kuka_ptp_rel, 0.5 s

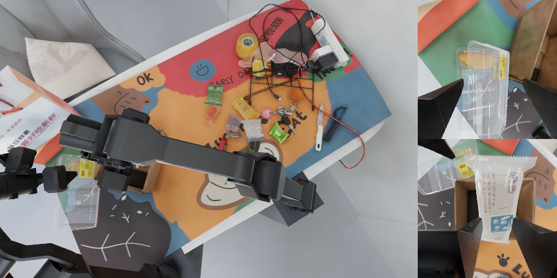R joints 47 126 131 -73 0 1, 344 138 178, 26 27 -93, 72 -70 0, 38. L joints 24 125 117 -87 22 50, 391 334 119, 6 -38 -92, -44 -84 31, 86. Camera 153 1 751, 19 -11 -98, -50 -87 0

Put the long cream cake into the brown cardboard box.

R: PTP_REL {A1 1.34, A2 3.17, A3 0.73, A4 -1.10, A5 0.25, A6 0.98}
R: GRIP(36.0)
